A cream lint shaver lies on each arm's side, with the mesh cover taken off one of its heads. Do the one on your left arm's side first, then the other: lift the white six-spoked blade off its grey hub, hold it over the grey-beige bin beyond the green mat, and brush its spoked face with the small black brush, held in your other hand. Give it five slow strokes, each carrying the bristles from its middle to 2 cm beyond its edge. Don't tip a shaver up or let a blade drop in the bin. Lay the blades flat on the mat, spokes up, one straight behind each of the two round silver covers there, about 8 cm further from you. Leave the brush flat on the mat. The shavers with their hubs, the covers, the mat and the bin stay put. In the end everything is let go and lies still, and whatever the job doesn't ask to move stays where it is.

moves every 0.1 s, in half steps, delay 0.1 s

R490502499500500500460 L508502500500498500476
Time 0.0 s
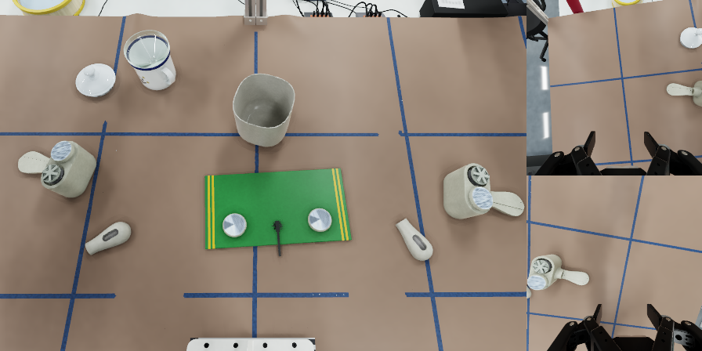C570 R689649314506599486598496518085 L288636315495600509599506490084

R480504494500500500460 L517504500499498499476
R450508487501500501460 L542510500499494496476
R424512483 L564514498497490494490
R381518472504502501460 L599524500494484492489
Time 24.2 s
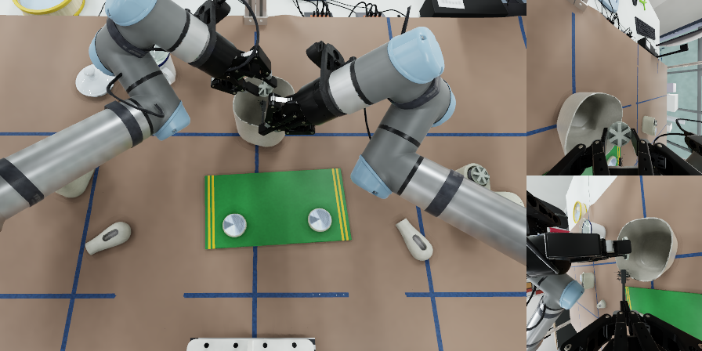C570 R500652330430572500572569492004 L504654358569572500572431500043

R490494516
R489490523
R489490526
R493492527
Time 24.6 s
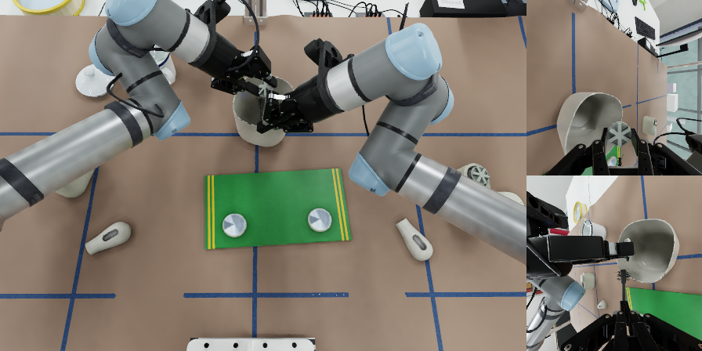C570 R499651332431572500572569491004 L504654358569572500572431500043

R494494528
R496496530
R497498531
R497498531
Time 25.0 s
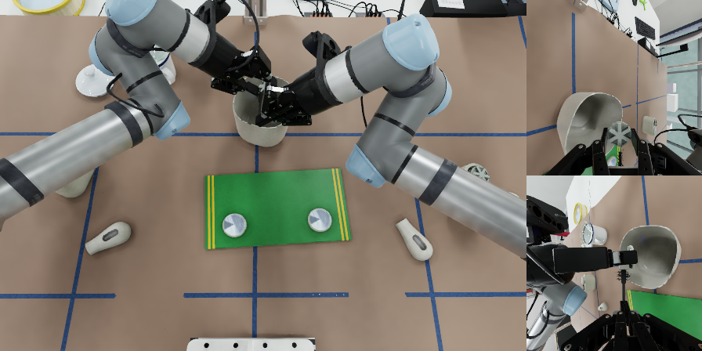C570 R498650336431572500572569491004 L504654358569572500572431500043

R499498533
R502502533
R504506530
R507508530
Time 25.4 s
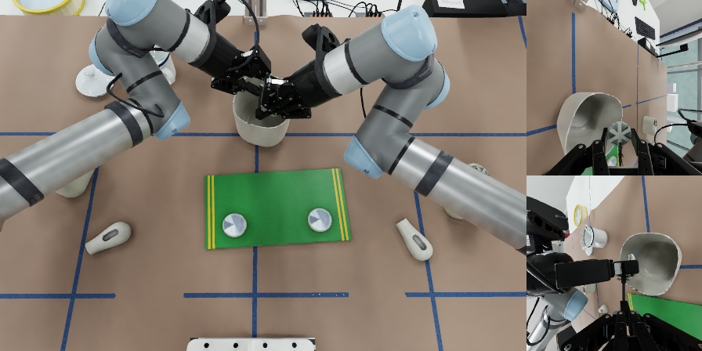C570 R499650340431572500572569491004 L504654358569572500572431500043

R507508524
R507508516
R507508510
R504506496
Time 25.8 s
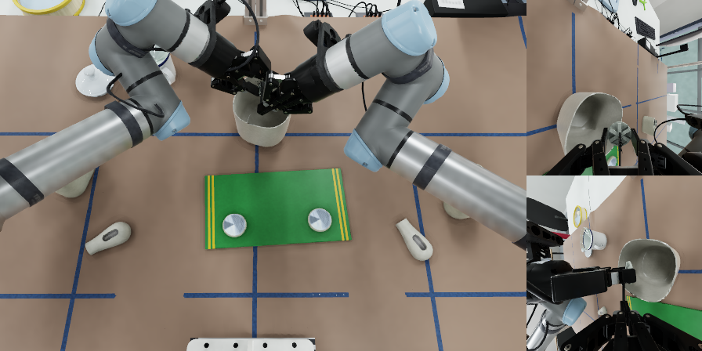C570 R500651342431572500572569491004 L504654358569572500572431500043

R503504486
R503504477
R501504470
R501506465
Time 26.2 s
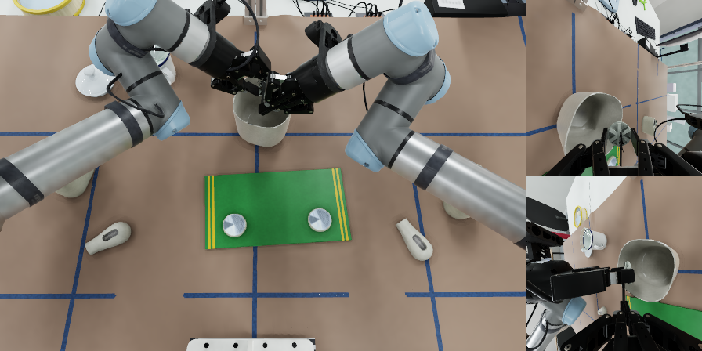C570 R500651341430572500572569492004 L504654358569572500572431500043

R500506463
R500504463
R500504463
R500504463
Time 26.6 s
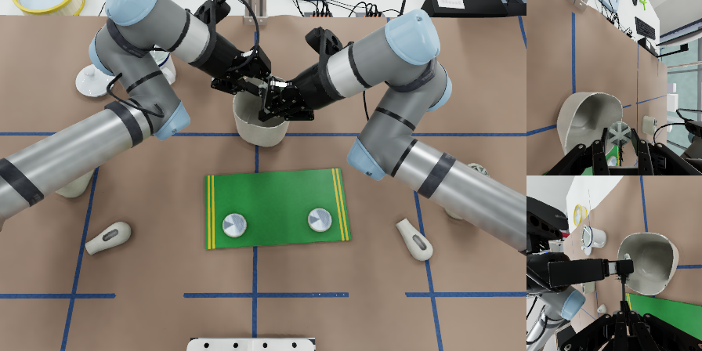C570 R500651337430572500572569492004 L504654358569572500572431500043

R501504462
R501504462
R501506462
R500504463
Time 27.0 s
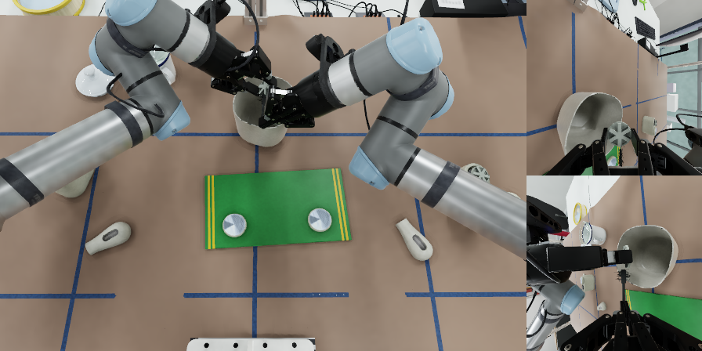C570 R500652333430572500572569492004 L504654358569572500572431500043

R500504472
R500504480
R499504487
R500504492
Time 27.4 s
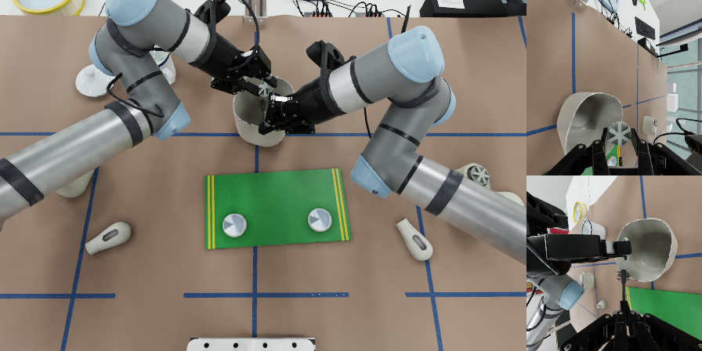C570 R500652331430572500572569492004 L504654358569572500572431500043

R500504494
R500504494
R499504496
R500502497
hold
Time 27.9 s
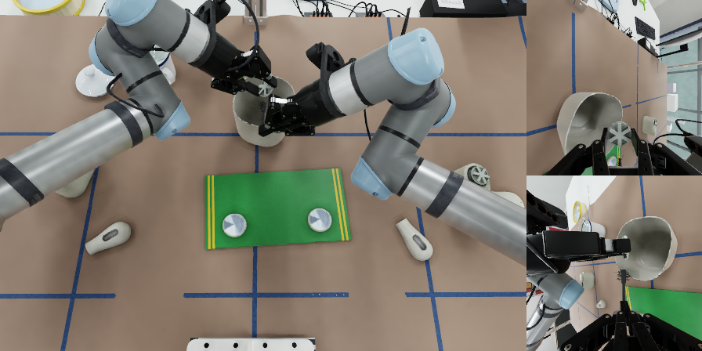C570 R500652330431572499572569491004 L504654358569572500572431500043

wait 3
R500500492
R500500483
R504506459501500496496 L491500486501500504490
R507512439501500493496 L483502475500500508490
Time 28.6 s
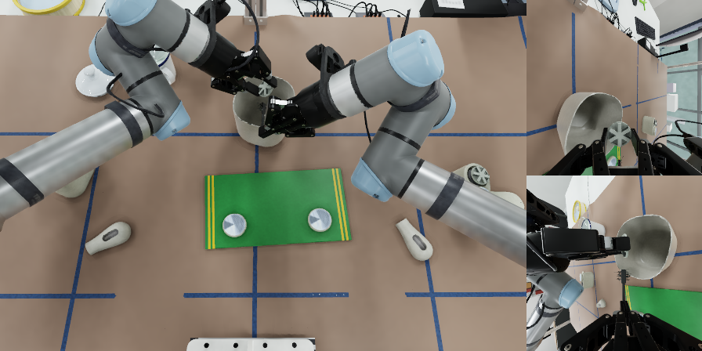C570 R500652328431572499572569491004 L504654358569572500572431500043

R515528414503498483496 L463504444500502520490
R522542395503496475496 L449508415500502531490
R532558385504492465496 L432510387499502541490
R541570380504490456496 L419512366499500550490
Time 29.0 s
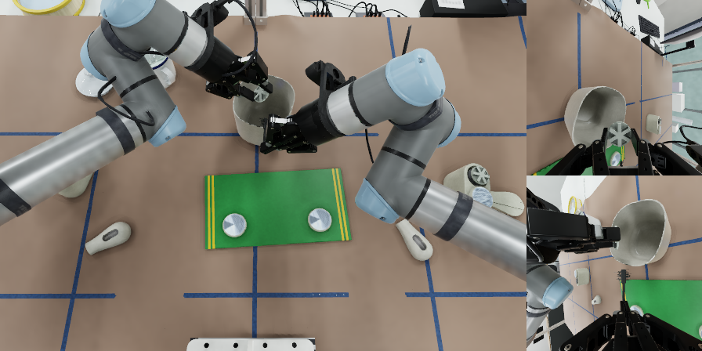C570 R502656318436577500577563493004 L500654352562578500578438500043

R546580380504490450496 L412518353500500554490
R552584380504488448496 L412524348500500557490
R552586380504488448496 L422548355500500557490
R555588380505488446496 L436568363499502555490
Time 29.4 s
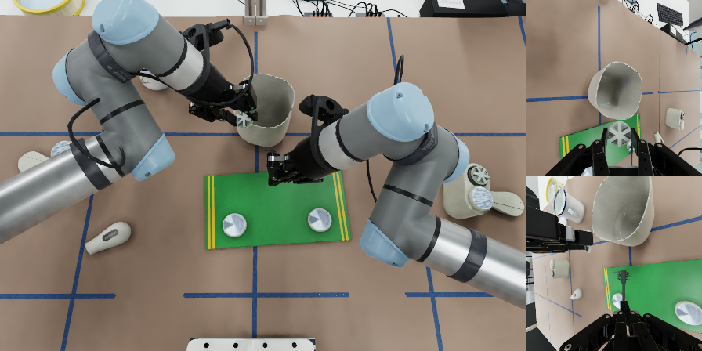C570 R507666304453588499588547497004 L490657335544590500590456500043

R555588380505488446496 L454600379499502552490
R555588380505488446496 L473624391499502550490
R550588387504488448496 L485638407499500547490
R546588394505488449496 L495646417500500545490
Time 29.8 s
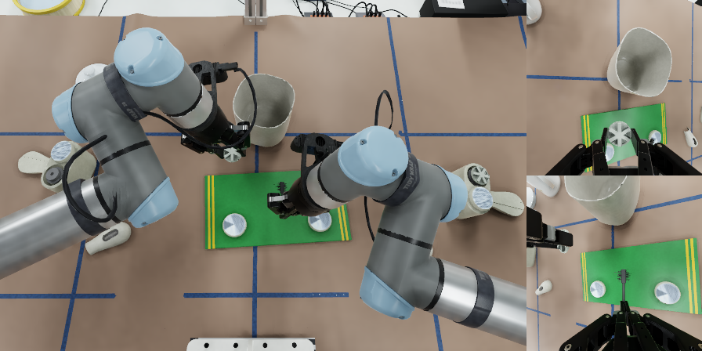C570 R513676289474597499597526502004 L485669321523597500597477500043

R536588412503490455496 L503638432500500540490
R525586429504492459496 L503632443500500537490
R513578450503494469496 L504612459499502530490
R507574467501496476496 L504596470499502524490
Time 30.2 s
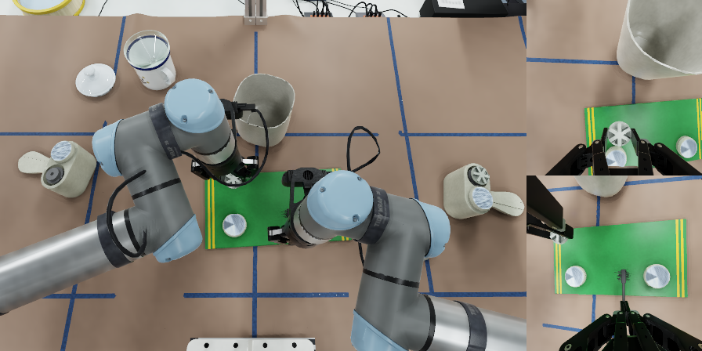C570 R518687279493600500600507506004 L485685314507600500600493500043

R501560482501496484496 L503572480499502516490
R499548490501498490496 L503556486500500511490
R497534494500498494496 L503538492500500506490
R497522497 L503526494
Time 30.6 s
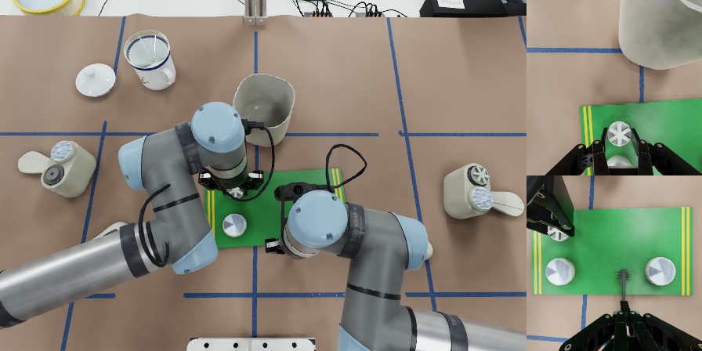C570 R518694277500600500600500507004 L485693312500600500600500500043

R497512500 L501516496
R497506500 L501510496
R496504501 L500506497
R496502501 L501504499
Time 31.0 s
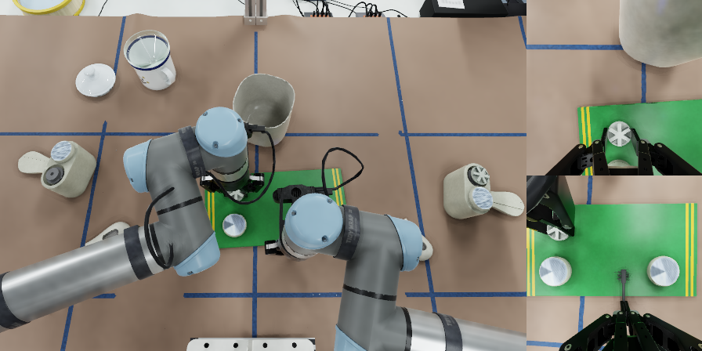C570 R518696276500600500600500507004 L485695311500600500600500500043

L501502499
hold
hold
hold
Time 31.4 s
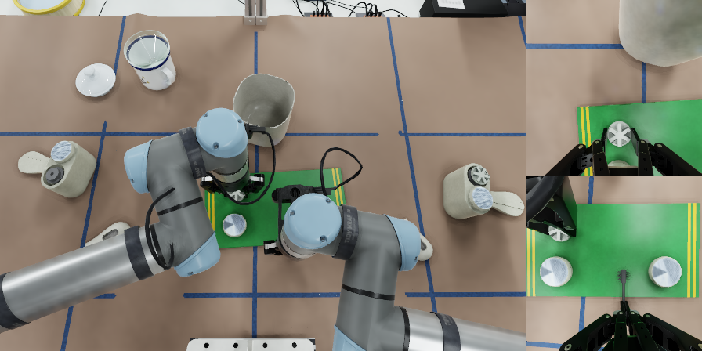C570 R518696277500600500600500508004 L486695311500600500600500500043

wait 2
R501498499500500500540 L500500500500500500514
R501498499500500500540 L500498500500500500513
R501492499500500500540 L500494500500500500513
R503486500500500500540 L500490500500500500513
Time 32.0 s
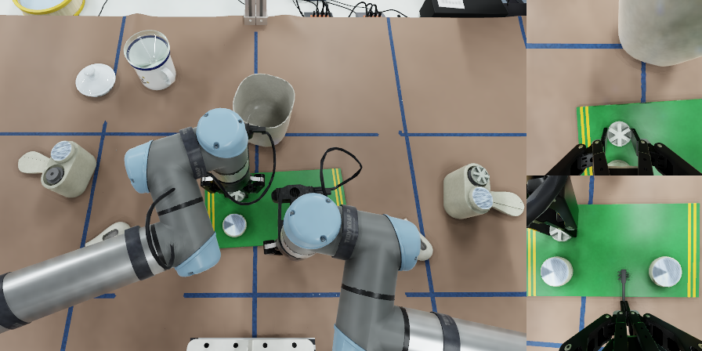C570 R518696276500600500600500508010 L486695311500600500600500500044

R507468501500500500540 L500478500500500500511
R511452503500500500534 L500466500
R534432511501498501519 L501452499
R554418517501496501515 L501440499
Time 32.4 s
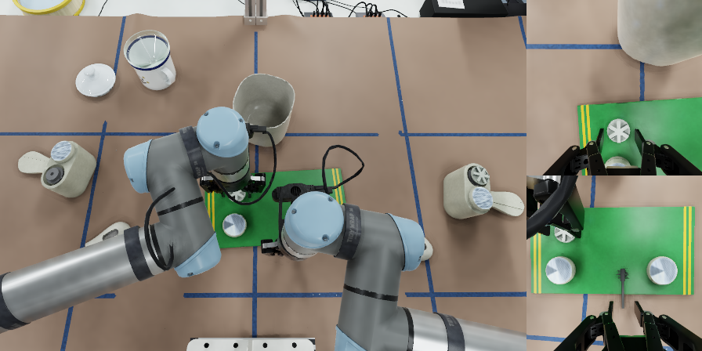C570 R518691276500600500600500508047 L486693311500600500600500500055

R591416528503490506512 L507438490
R620416538501488507500 L515440482
R652424546503484508500 L527454470
R676430553503482511500 L538464459500498500500
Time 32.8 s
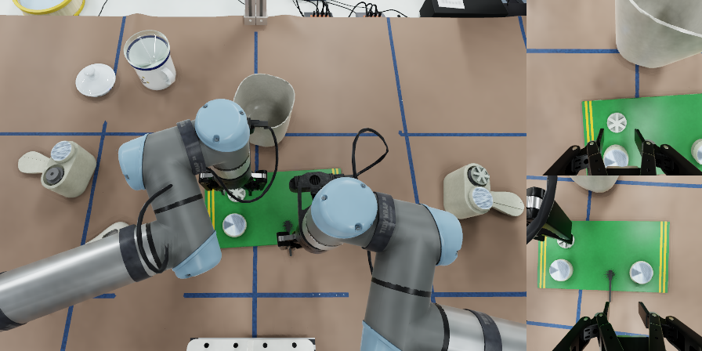C570 R530681280497600500599503512058 L487686309500600500600500500055

R688436557504480513500 L549478445
R698438559503478514500 L555488436500496500500
R702440560503478514500 L559494432
R704440561503478514500 L562498429500494500500
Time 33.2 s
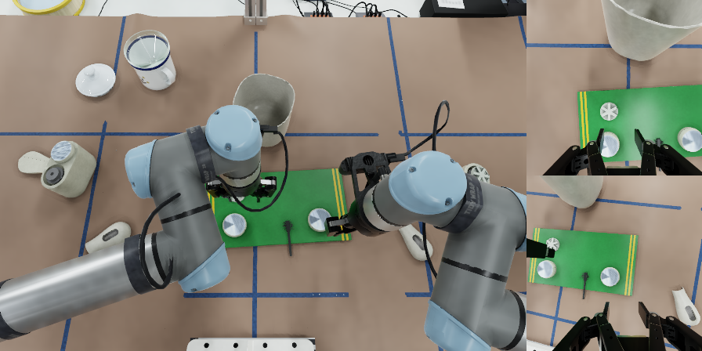C570 R552674287492600501598508520058 L493683303500600500600500501055

R705440560504478516500 L562500429
R704442559506478514500 L563500428
R700448557504478513500 L563500428500496500500
R695454556504480513500 L563500428
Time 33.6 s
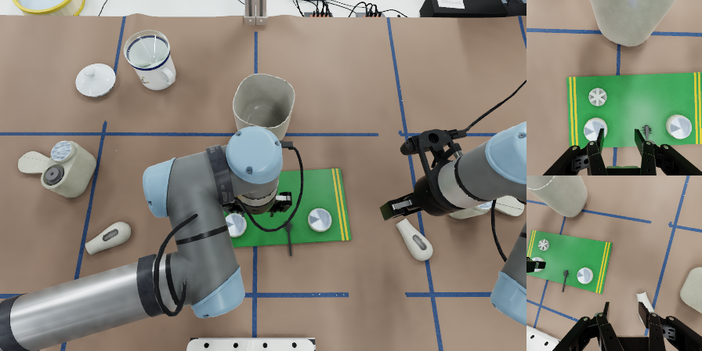C570 R576667294486599502595513529058 L500683294500600500600500503055

R688468554503484508500 L563500428500496500500
R683482552501488507500 L563500428
R674498549501492504500 L562502429500496500500
R667510547 L562502429
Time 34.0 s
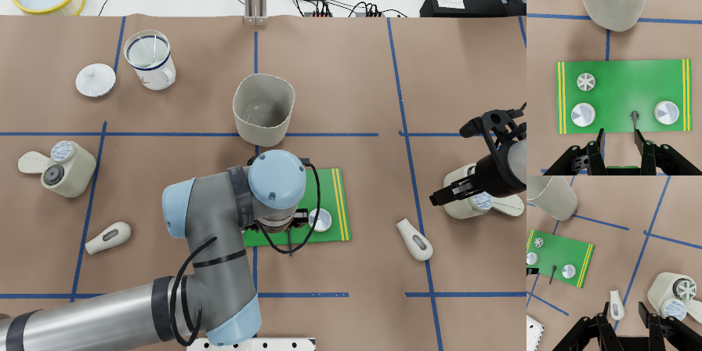C570 R598663301482598502592516536058 L508683286500600500600500504055

R659518545 L558502433500496500500
R652524543 L555502436
R635524538 L545502446500496500500
R619522533 L538502456
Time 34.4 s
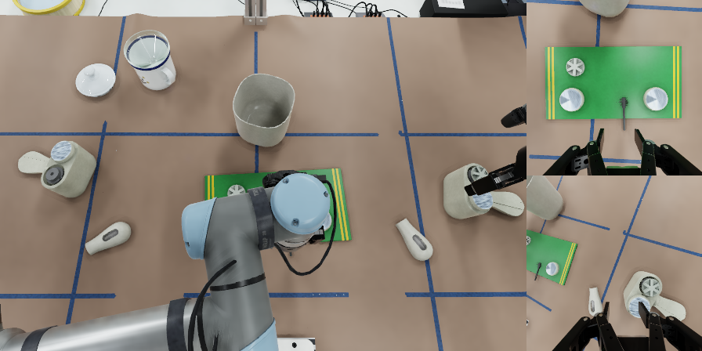C570 R617665306481598502591517537058 L515683278500600500600500506055

R593518525 L527502470
R571512520 L517502480
R547508513 L508502489
R530506507 L506500494
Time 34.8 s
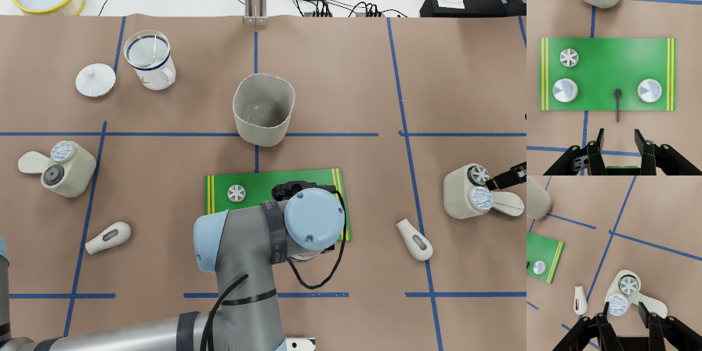C570 R627667309481598502591517537058 L518683274500600500600500507055

R517504503 L503500497
R510502501
R507502501
R506502500
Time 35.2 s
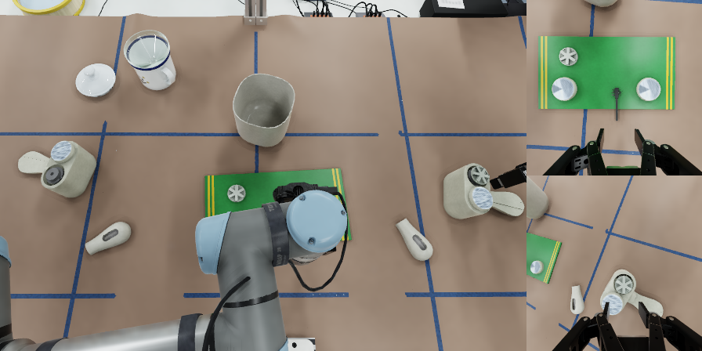C570 R629667310481598502591517537058 L518683274500600500600500507055

R506502500
hold
hold
hold
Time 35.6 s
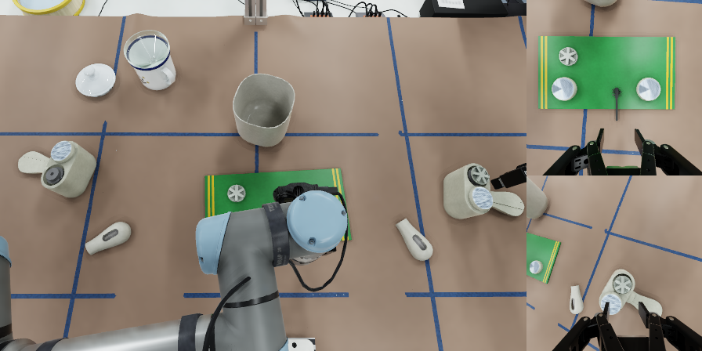C570 R629668310481598502592517537058 L518683274500600500600500507055

hold
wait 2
R497502503 L499504501500500500464
R494506506 L499508504500500500464
R492514514 L497520508500500500464
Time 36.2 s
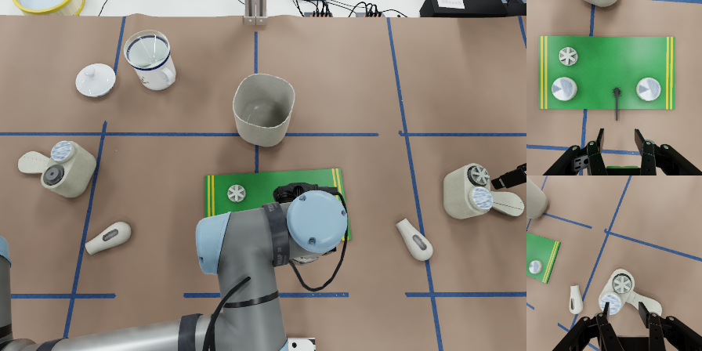C570 R629668310481598502592517537058 L518684274500600500600500507055

R487522521 L496530513
R483532528 L494540517500500500477
R480538534500502500500 L493548521500500500493
R480540534 L493550521
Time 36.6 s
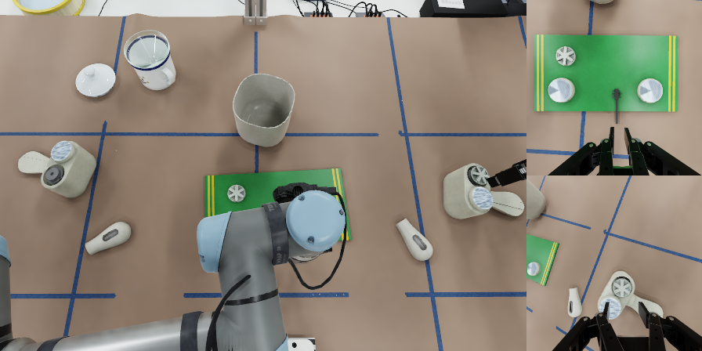C570 R628671312481598502592517536058 L518687275500600500600500507019

R480540531 L493550518
R483538526 L494542514
R485534518 L496536510
R487530513 L496530507
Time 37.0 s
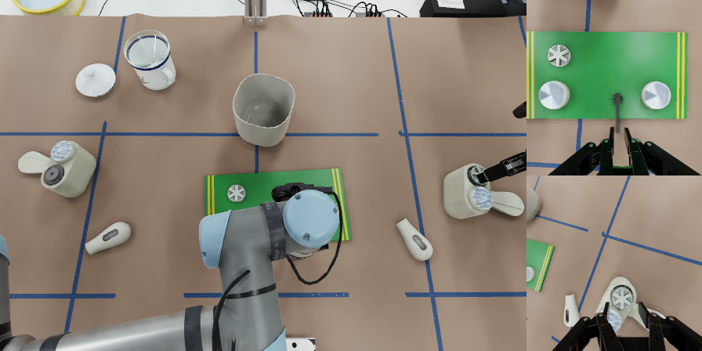C570 R626675316481598502592517536058 L518693277500600500600500507019

R490528507 L496524504
R492522503 L496518504
R493518501 L497512503
R494512500 L497508503
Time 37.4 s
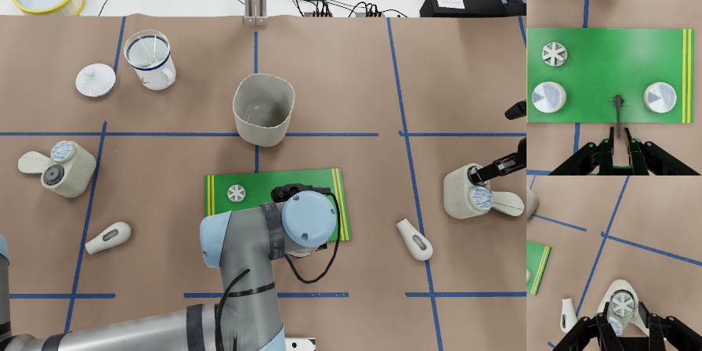C570 R626678317481598502592517536058 L518695277500600500600500507019

R496508501 L497504503
R496504501 L499504501
R496502501 L499502501
hold
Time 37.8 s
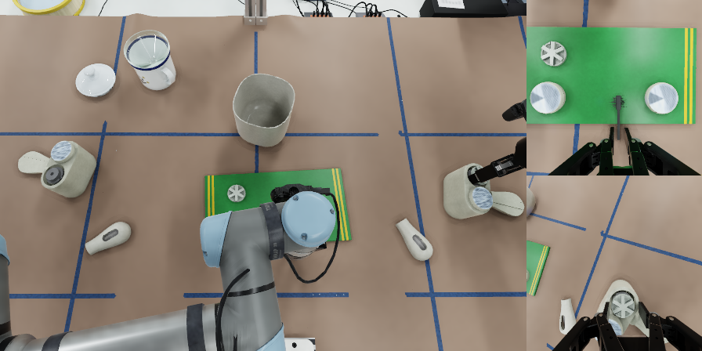C570 R625679317481598502592517536058 L518696277500600500600500507019

hold
hold
hold
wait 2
R500500500500500500460 L500498500500500500480
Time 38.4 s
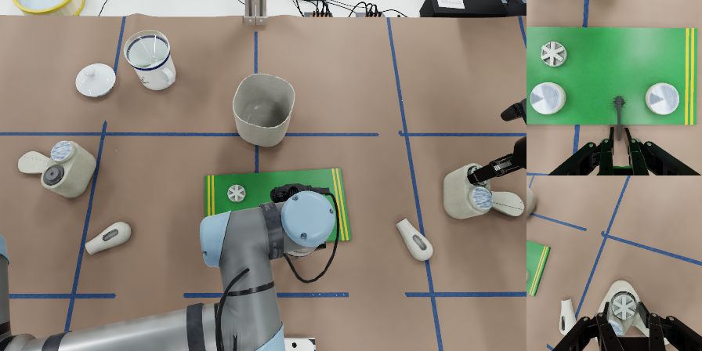C570 R625679317481598502592517536058 L517696277500600500600500507019

R500500500500500500460 L500498500500500500480
R500500500500500500460 L500498500500500500480
hold
R500500500500500500460 L500500500500500500492
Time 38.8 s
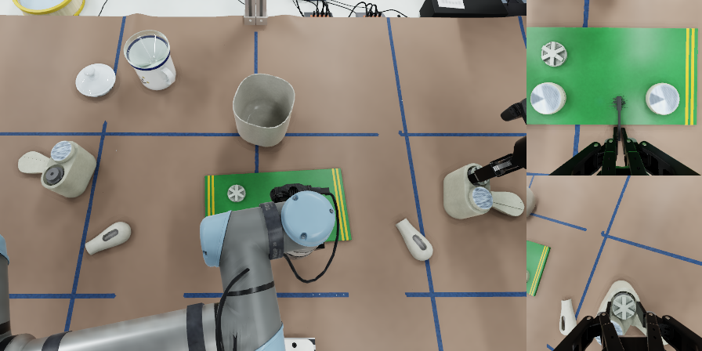C570 R625679317481598502592517536043 L517696278500600500600500507004

R500498500500500500460
R500500500500500500460
R503496500500500500460 L500494500
R503494500 L500488500
